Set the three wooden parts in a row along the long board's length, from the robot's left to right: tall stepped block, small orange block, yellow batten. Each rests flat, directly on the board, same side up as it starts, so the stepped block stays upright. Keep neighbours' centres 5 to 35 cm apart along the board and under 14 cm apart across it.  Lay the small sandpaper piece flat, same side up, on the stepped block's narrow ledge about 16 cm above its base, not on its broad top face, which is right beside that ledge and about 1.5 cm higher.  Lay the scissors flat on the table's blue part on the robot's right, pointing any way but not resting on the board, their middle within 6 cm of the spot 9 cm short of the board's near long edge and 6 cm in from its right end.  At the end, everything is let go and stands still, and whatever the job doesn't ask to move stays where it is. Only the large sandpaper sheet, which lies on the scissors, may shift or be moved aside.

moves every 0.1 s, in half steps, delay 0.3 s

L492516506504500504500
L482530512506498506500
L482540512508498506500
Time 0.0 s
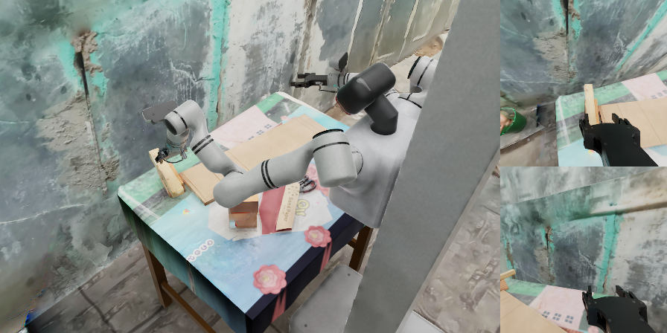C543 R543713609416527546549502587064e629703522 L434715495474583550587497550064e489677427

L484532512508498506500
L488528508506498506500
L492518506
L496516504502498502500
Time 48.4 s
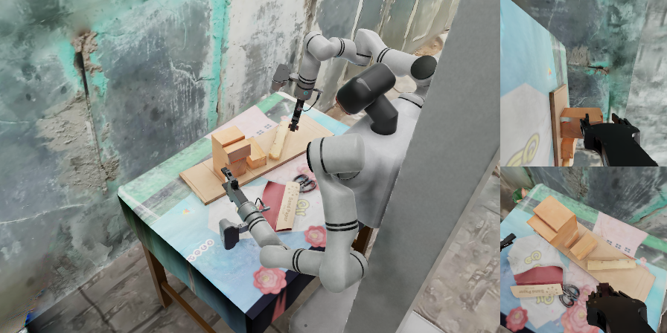C543 R535717536487599510526494596023e588653554 L477720479453500588500400500062e551692378

R452478469504478502500
R462482473502484504500
R464484475504484502500
R452480469504476502500
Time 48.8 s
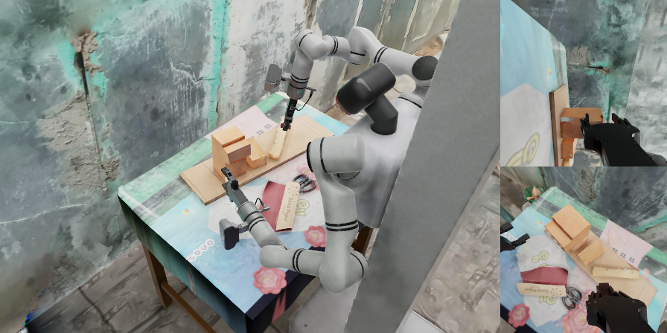C543 R528713532486598510515492598023e581650550 L477720479453500588500400500062e551692378

R437476459504472504500
R439478461506472504500
R439482459506470504500
R439484459504470504500
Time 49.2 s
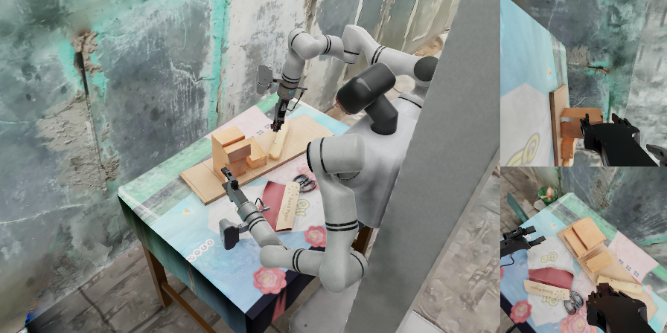C543 R517709526482598510498489599023e574645543 L477720479453500588500400500062e551692378

R439486461506470504500
R441488463506470504500
R464494473504482502500
R470498478502484502500
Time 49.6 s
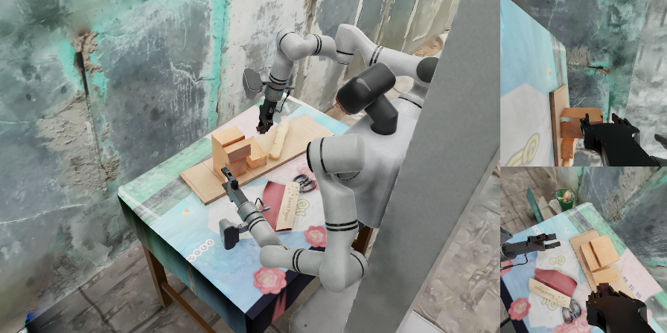C543 R505705518478597509477486596023e568641535 L477720479453500588500400500062e551692378

R468498478504480502500
R468498476504482502500
R476498480502486502500
R480500486502488502500
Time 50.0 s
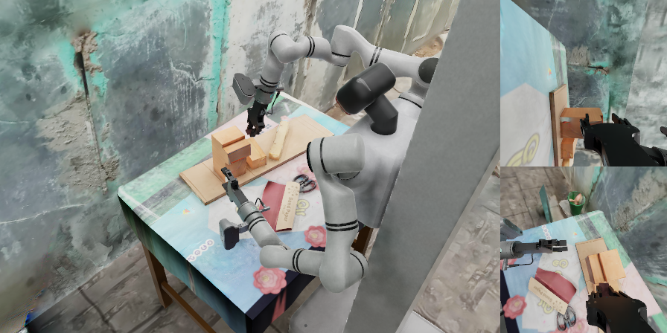C543 R497704513475596508462482591023e564639528 L477720479453500588500400500062e551692378

R482500488502490500500
R484500486502492500500
R486498486500492502500
R488498486500490502500
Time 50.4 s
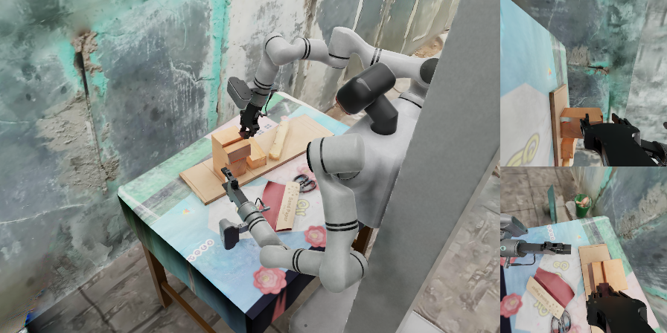C543 R492704510473596508453480586023e562638523 L477720479453500588500400500062e551692378

R488500488500492500500
R486500488500492500500
R492498490
R498498492
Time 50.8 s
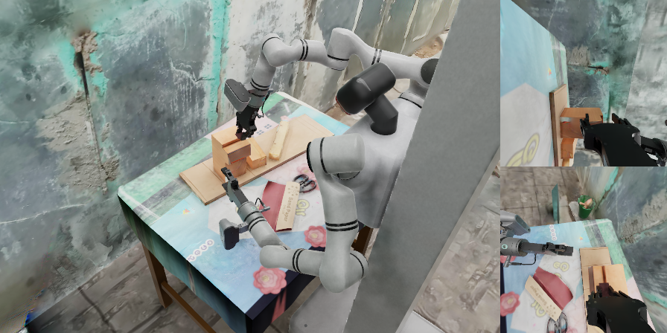C543 R490704509473596507448479583023e561637520 L477720479453500588500400500062e551692378

R500498494
hold
hold
hold
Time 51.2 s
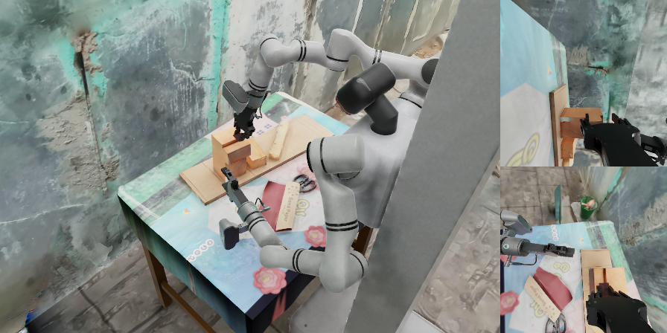C543 R488704508472596507446479582023e560637518 L477720479453500588500400500063e551692378

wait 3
R498514500
R498524500
R500522504
R500518504
R500518504
R500518504
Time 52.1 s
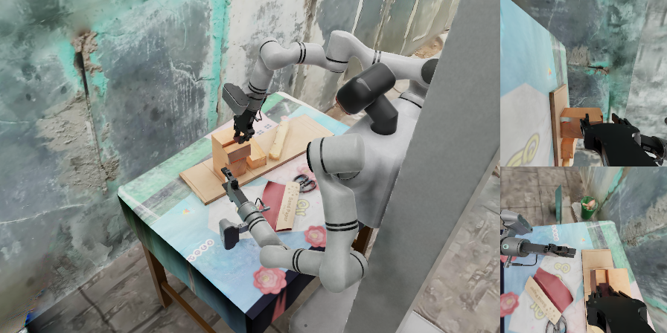C543 R488706507472596506446479582023e560638518 L477720479453500588500400500063e551692378

R500512506
R498512506
R496516508
R498516508
